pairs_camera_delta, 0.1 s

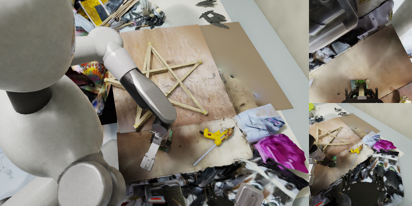R 201 251 581, 35 -32 88, 90 38 -22, 69. L 26 190 913, -3 54 84, -92 -34 19, 15. Camera 911, 0 -50 -87

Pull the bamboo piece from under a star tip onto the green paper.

L: position x=-2 y=+7 z=+5 rotation rx=-0.4 ry=-0.1 rz=+0.3 grip=-6
